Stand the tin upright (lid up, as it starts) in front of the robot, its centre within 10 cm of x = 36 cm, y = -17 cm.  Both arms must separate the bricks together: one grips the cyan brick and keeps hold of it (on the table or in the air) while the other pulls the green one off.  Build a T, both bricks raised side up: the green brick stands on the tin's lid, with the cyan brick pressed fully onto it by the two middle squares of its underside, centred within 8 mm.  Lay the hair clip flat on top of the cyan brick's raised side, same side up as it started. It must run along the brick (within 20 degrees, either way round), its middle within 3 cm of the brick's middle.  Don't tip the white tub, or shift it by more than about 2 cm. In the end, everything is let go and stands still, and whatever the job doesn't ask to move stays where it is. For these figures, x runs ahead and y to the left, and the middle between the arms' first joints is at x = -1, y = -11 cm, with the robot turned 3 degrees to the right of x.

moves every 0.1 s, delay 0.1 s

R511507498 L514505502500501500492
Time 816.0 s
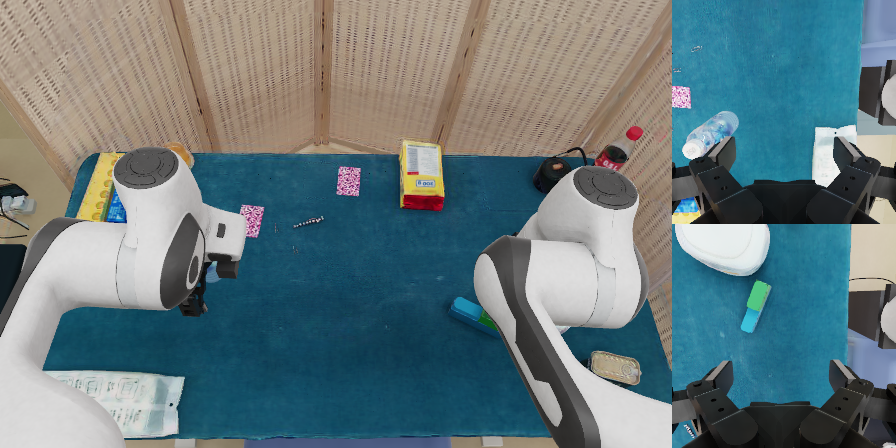C561 R581699326499600500494499400085e576615208 L455699330500600500496500400085e450616212

R523514495500502500500 L528510503500503500492
R534521493 L541515505500504500494
R531520493 L536516504
R532523491500502499500 L538519503499502500492
R533524491 L539521504499502500492
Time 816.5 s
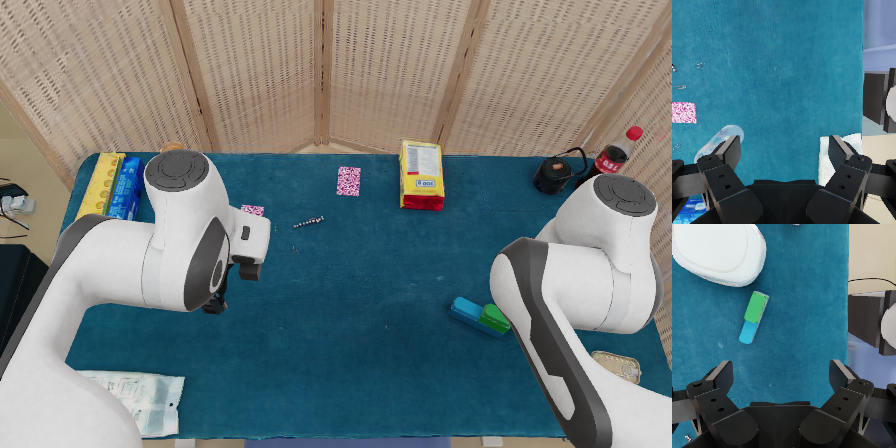C561 R588703325498600499491499400085e576614208 L465701331499600501491501400076e450615213

R537526490501502499500 L544522504499502499492
R530522492 L535519503
R531522491501501499495 L537519503499501500491
R532523491501501499495 L539519504499502500491
R537526490 L545520505499502500494
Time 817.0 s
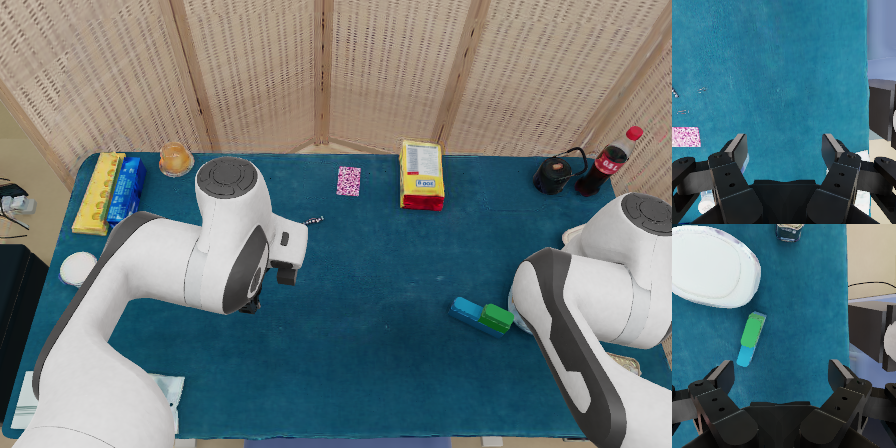C561 R599710322498600499488499401082e576614210 L478706332500600501487501401062e450612219

R529521491 L536517504
R530523490500501499500 L538517505499501500500
R532523491 L540517507499502499500
R536526490501502498500 L546518507499502499500
R529521491 L537515506
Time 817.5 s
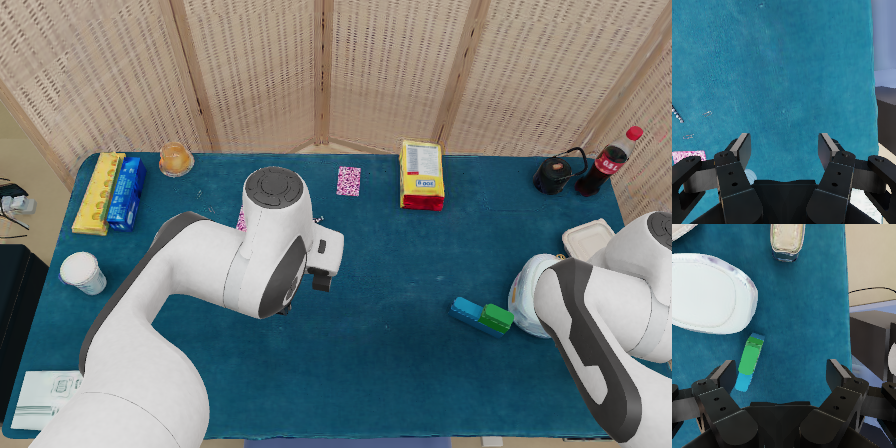C561 R610717320498600499485499401080e576612214 L491711333499600502482502402059e452610225

R530523490 L539516506498502500500
R531523490500501499500 L542517507498502499500
R536526490 L548519507498502499500
R529521491 L539516506
R530522491500501499500 L540518506498501500500
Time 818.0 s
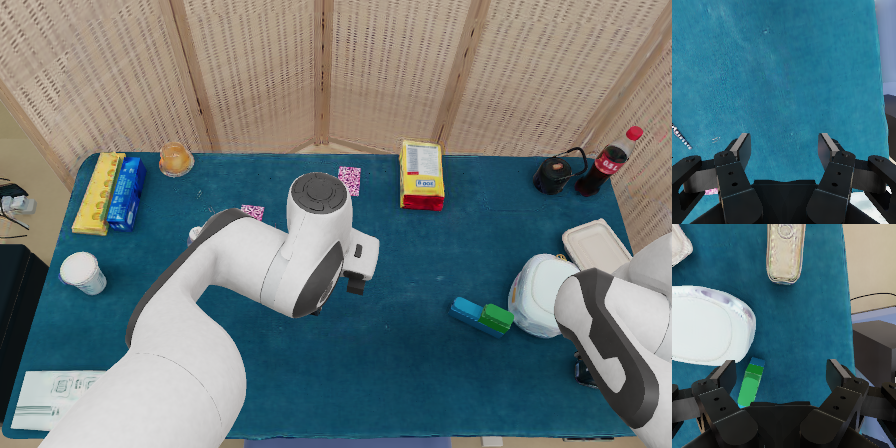C561 R621724317499600500482500402080e577610219 L504716335500600502478502403059e455608234

R531523491 L542518506498502499500
R536525490500501499500 L547520507498503499500
R529520491 L538517505
R531521491499501499500 L540518506498502500500
R534521492499501498500 L542519507
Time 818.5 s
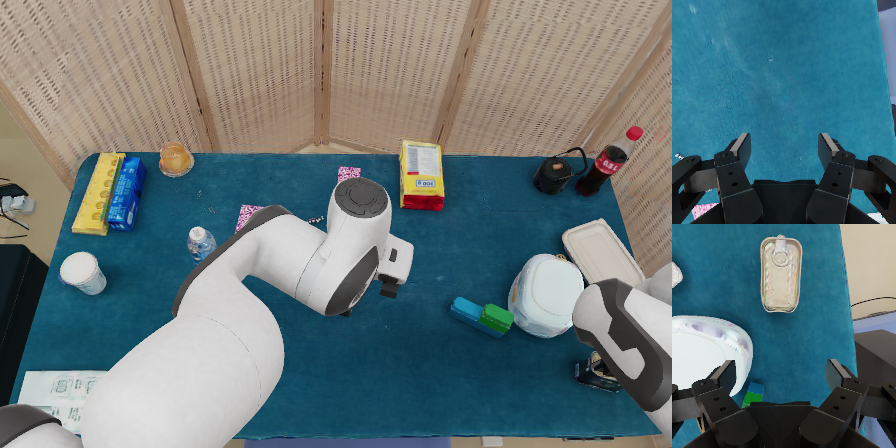C561 R632731314498600500479500402080e580608226 L518721336501600501473501404059e459607244

R539523492499501498500 L546520509499502501500
R532518493 L537517507
R534520493499501499500 L539518508499502501500
R535521493 L541519508499503501500
R539523493500502499500 L546521509500503501500
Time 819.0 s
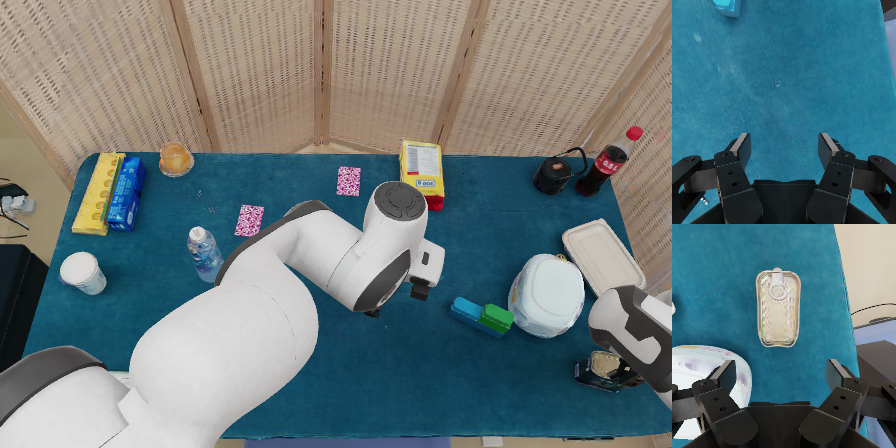C561 R642738312499600500477500403080e584607235 L531725337501600501470501405059e463608255

R531519494 L538518507
R521513496 L540519507499502500500
R510507499 L541520508499503500500
R504503501 L546521509499503500500
R502501501 L538518507
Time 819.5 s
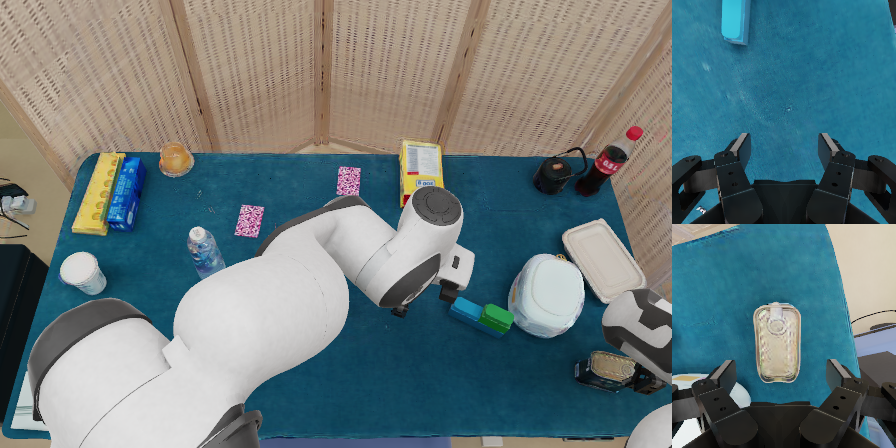C561 R651743310500600499475499403080e588607243 L544730338501600501465501406059e468610266

L541520507499502501500
L543521508499502501500
L548522508499503501500
L539519506
L540520506499502501500
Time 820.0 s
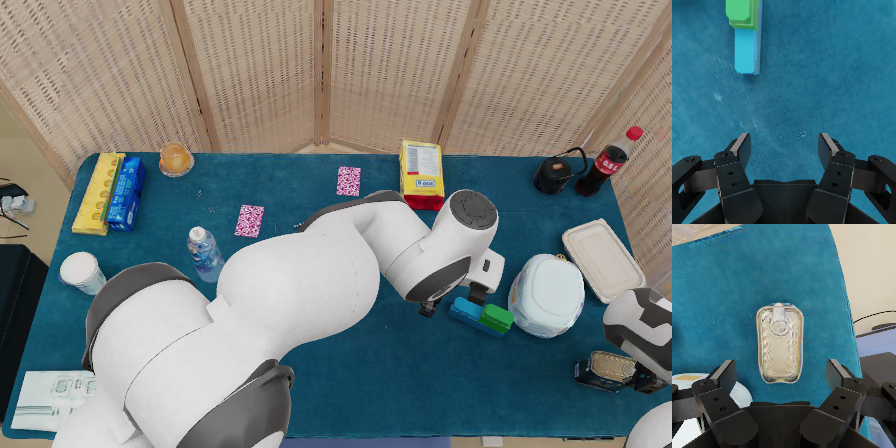C561 R651743310500600500475500403080e589607243 L559735340501600501461501408059e475615276

L541520507499502501500
L543520508499503501500
L536518507
L532518507
L527516507499501502500
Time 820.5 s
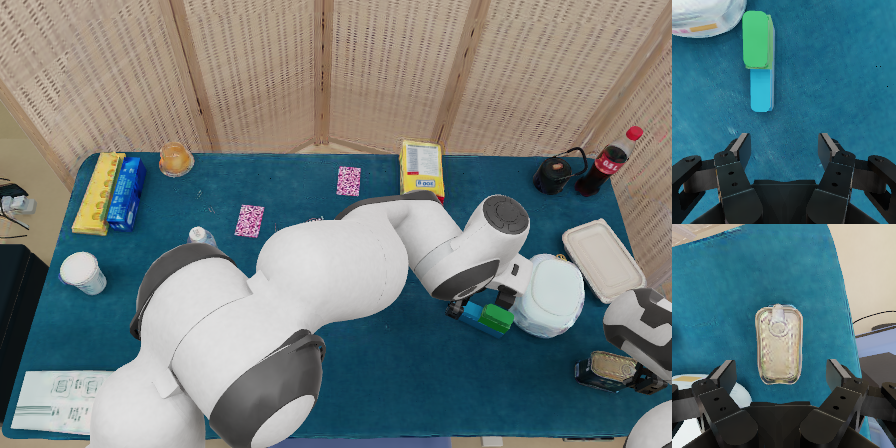C561 R651743310500600500475500403080e589607243 L572740341502600501457502410059e481621285

L524514507
L521513506
L517512506500500503500
L514511505500500503500
L512510505500500503500
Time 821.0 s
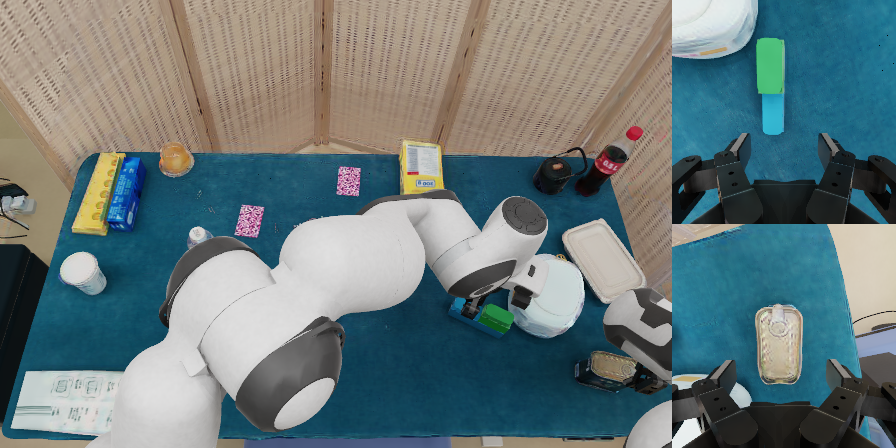C561 R651743310500600500475500403080e589607243 L580743342503600500455501411059e486626289

L510509504
L510509504
L510509504500500503500
L507509504
L505508503
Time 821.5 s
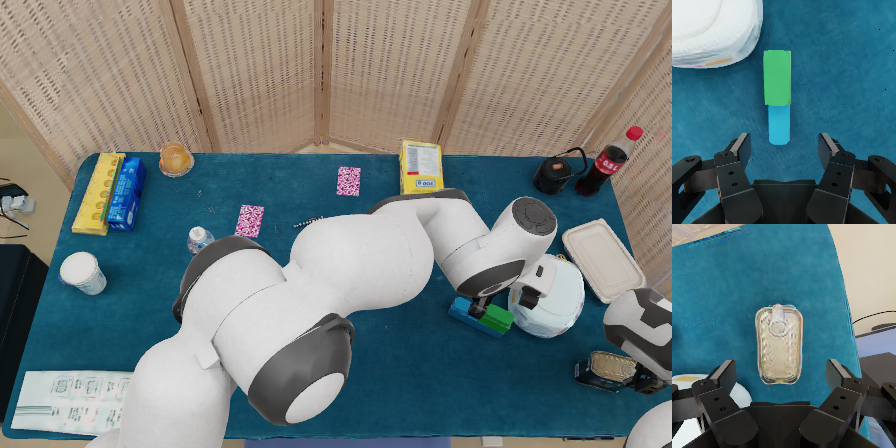C561 R651743310500600500475500403080e589607243 L584744342502600500454501411059e489629291

L502507503
L500506503
L500505503
L500505502
L501505501
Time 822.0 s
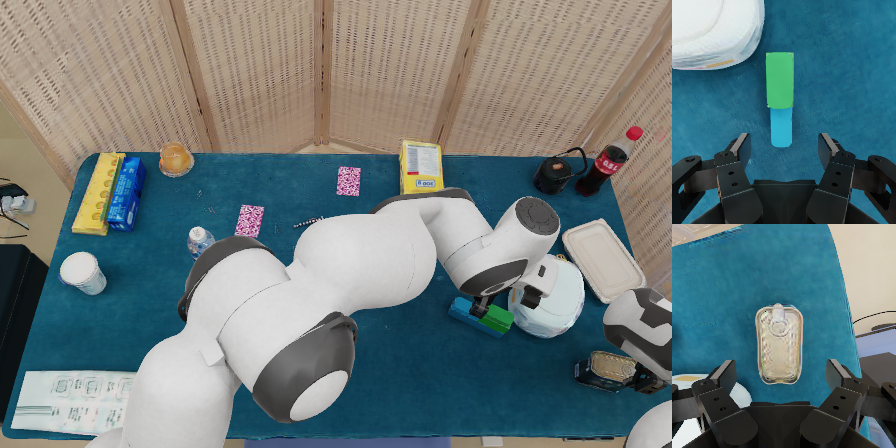C561 R651743310500600500475500403080e589607243 L585745343501600500454501411059e490630291

L501504501
L501502500
L500501501
hold
hold
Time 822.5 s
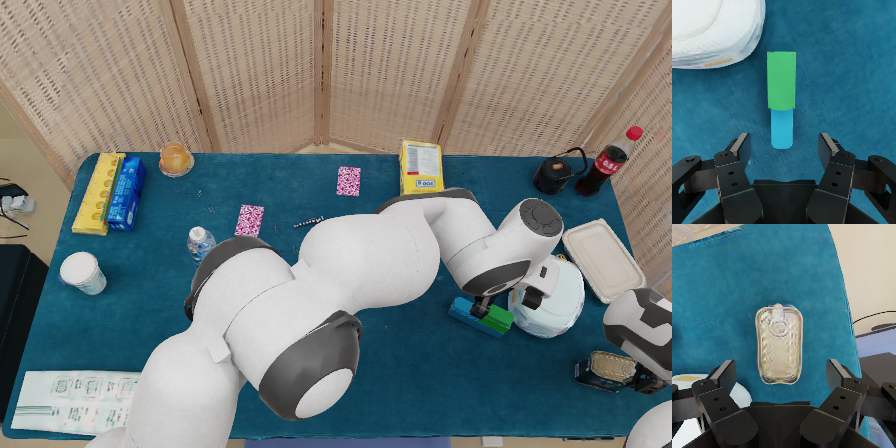C561 R651743310500600500475500403080e589607243 L585746343500600500455500411059e491631292

hold
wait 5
R502515501 L500513500
R504530501500499500500 L500527502
R504530500 L501527502
R503538499 L503537502
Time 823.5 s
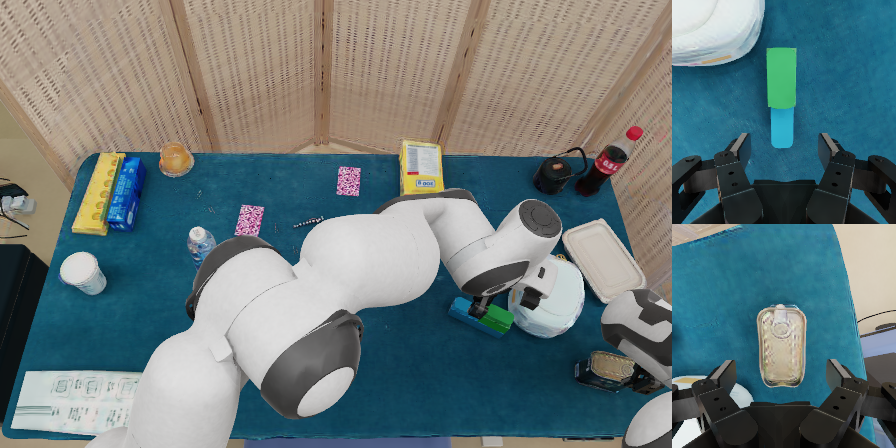C561 R652746311500600502475501403080e590608247 L584749344499600500454499411059e491632293

R503541500 L505542502
R502539501 L505545502
R502537501 L506546501
R502529501498498499500 L506540502
R502522503 L506533502
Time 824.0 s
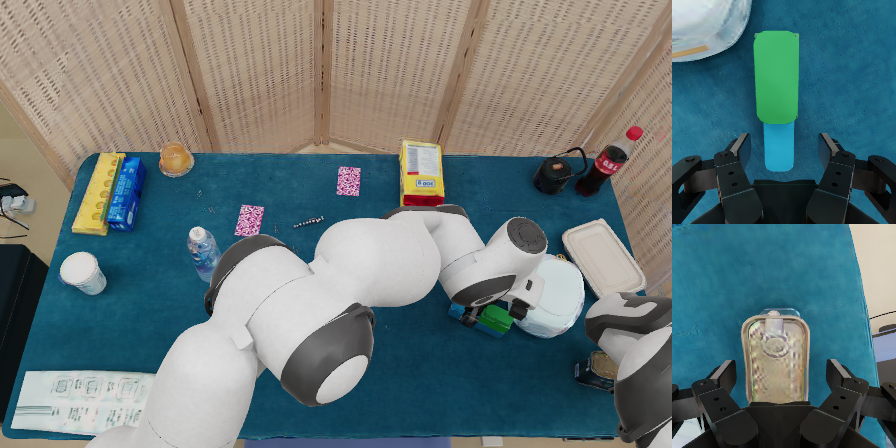C561 R652759310499600501475501403080e594610260 L584763343498600500454499411059e495638297

R502513504 L507523504
R503506505 L507517504
R504501506 L507510504
R504499506 L507506504
R504499506500499500460 L506503504501500497460
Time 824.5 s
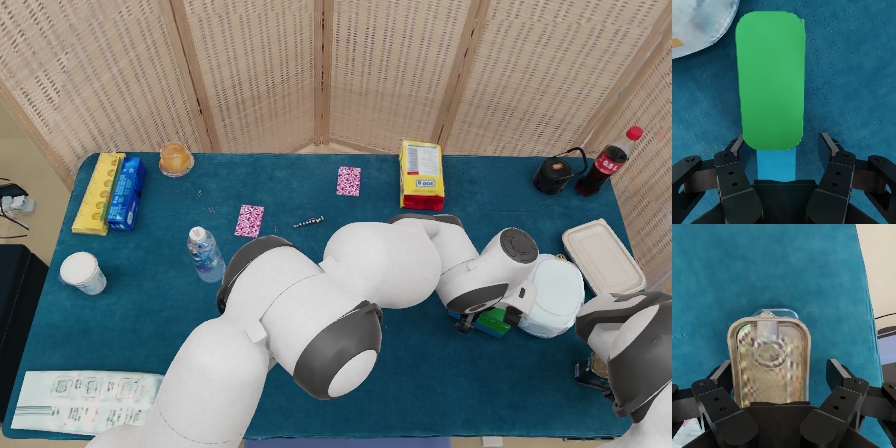C561 R651764309500600500475500403080e595612266 L584771343498600499454498411059e497642299

R503500505500499500460 L506502504501500497460
R501501503499499500460 L506502503501500498460
R499501501499499501460 L505502503501500498460
R499501500499500501460 L504503503500500498464
R499501499499500501460 L503503501500500499471
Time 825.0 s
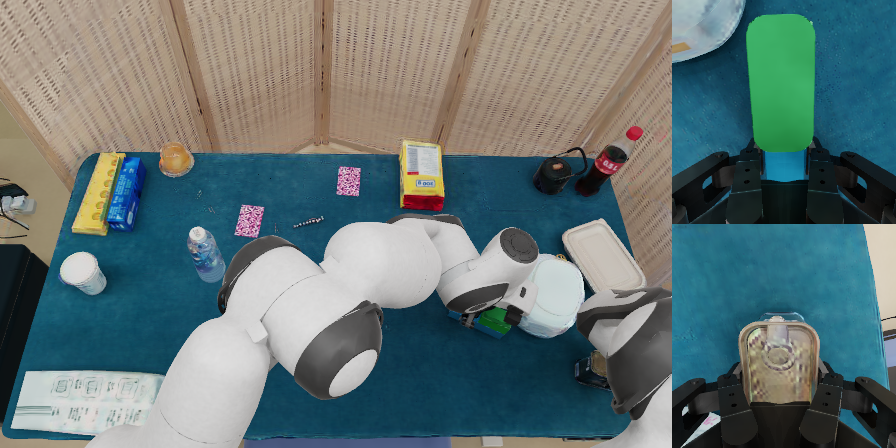C561 R653764311501600500477501403052e595612267 L585771344499600500454500411029e497642299

R499501499499500501460 L502503501500500499471
R499501498499500501460 L501503500500500499471
R499501498 L501503500
R499501498 L500503500
R499501498 L500503500
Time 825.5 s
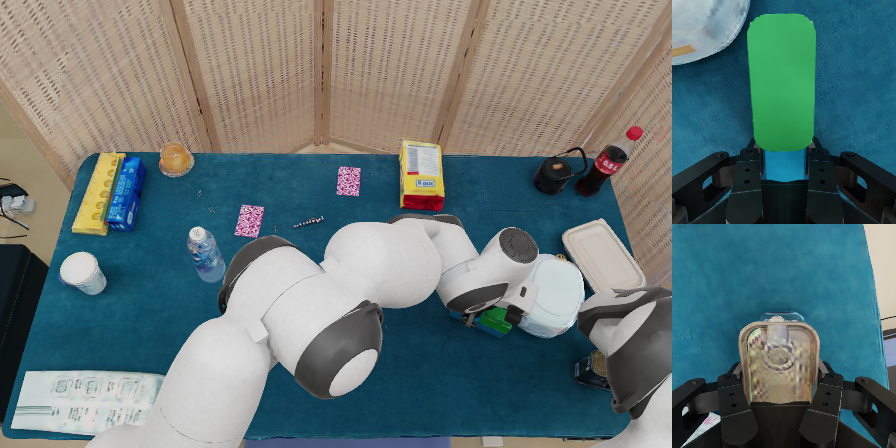C561 R653763311500600500477500403052e595612267 L585771344500600500454500411029e498643299

R499501498 L500503500
R499482498 L500487500
R499463498 L500470500
R499444499 L500454499
R499427504504502499490 L498440498
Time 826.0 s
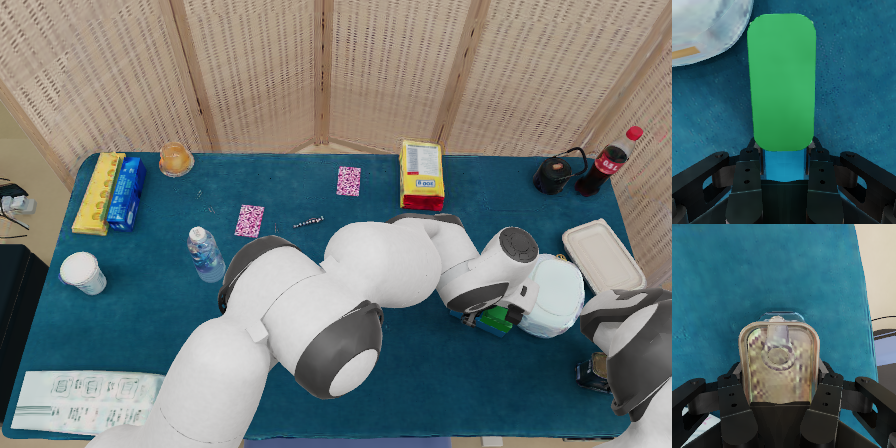C561 R652762309499600495478495403052e595612265 L586770345501600501454501411029e497642299

R499429507506502499490 L495445495
R498439506507502498490 L492457493
R499453503506502498490 L490472491497501502490
R500465500504502498490 L489483490496501502490
R500473499503502498490 L489488489496501502490
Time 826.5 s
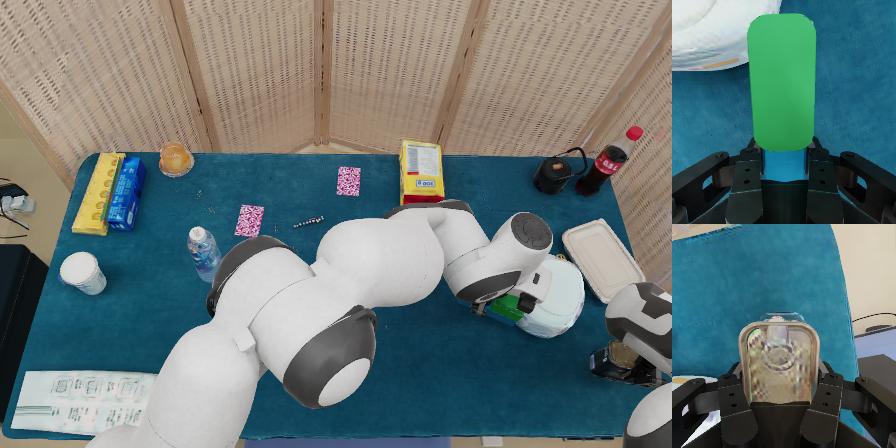C561 R652744311498600497478497402052e590608247 L588758346502600503456503410029e495637296

R501476499503502498490 L491489491497501502490
R502477500503502497490 L493489494
R503476501503502497490 L495491496
R504475501503502497490 L498495498
R504477502503502497490
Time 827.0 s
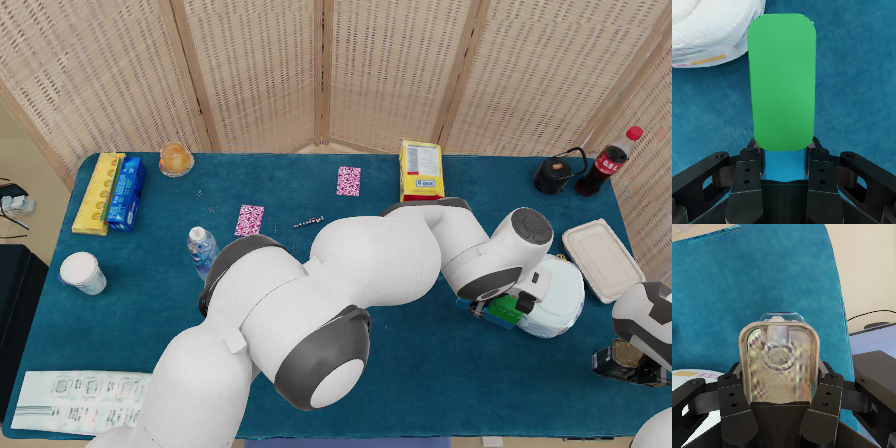C561 R651740310497600498478497403052e589607242 L585755344500600500455500411029e494635295

R504480502503502496490
R504482502502501496490 L501503501
R504484501502501497490 L502503501
R504485501502501497490 L502502502
R504485501502502497490 L502502502
